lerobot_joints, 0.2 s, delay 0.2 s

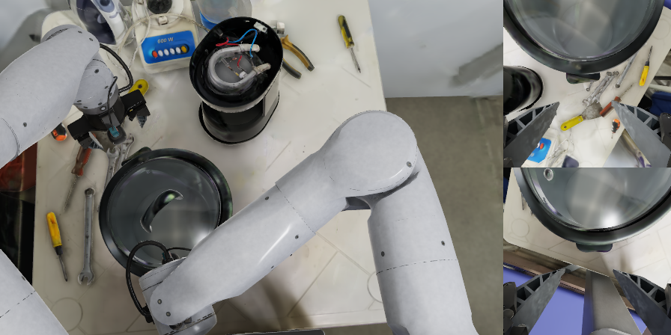R joints -3 -94 -17 -118 168 -14 -78, 147 114 205, 7 3 -100, 35 -94 0, 75. L joints 160 57 -126 -75 -13 -36 -52, 464 243 203, -8 -4 -100, -46 89 0, 83. Camera 95 10 1150, 29 -2 -96, -6 -100 0
{"right_j1.pos": -3.3, "right_j2.pos": -93.7, "right_j3.pos": -16.6, "right_j4.pos": -117.9, "right_j5.pos": 168.0, "right_j6.pos": -13.7, "right_j7.pos": -77.6, "right_grip.pos": 91, "left_j1.pos": 159.7, "left_j2.pos": 57.1, "left_j3.pos": -125.7, "left_j4.pos": -74.9, "left_j5.pos": -13.0, "left_j6.pos": -35.6, "left_j7.pos": -51.8, "left_grip.pos": 100}

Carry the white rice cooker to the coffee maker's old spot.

{"right_j1.pos": -4.1, "right_j2.pos": -93.5, "right_j3.pos": -21.7, "right_j4.pos": -117.5, "right_j5.pos": 162.4, "right_j6.pos": -14.9, "right_j7.pos": -74.2, "right_grip.pos": 100, "left_j1.pos": 163.1, "left_j2.pos": 59.4, "left_j3.pos": -124.0, "left_j4.pos": -72.8, "left_j5.pos": -15.5, "left_j6.pos": -36.8, "left_j7.pos": -49.4, "left_grip.pos": 100}
